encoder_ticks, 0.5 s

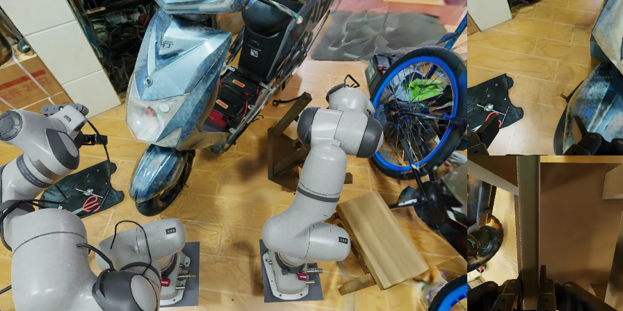R joints -11 34 -21 -108 46 99 -56, 499 -367 285, -8 70 -71, -7 -71 -70, 18. L joints 16 -50 21 -153 1 128 30, 344 450 584, 46 -2 -89, 1 -100 3, 88. Camera -172 -17 1348, 50 -2 -86, -4 -100 0
1921,2437,1806,823,2572,3178,1409,18,2227,1484,2282,312,2061,3505,2391,88

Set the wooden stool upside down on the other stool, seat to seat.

1943,2309,1768,768,2586,3230,1572,0,2227,1484,2282,312,2061,3505,2391,88
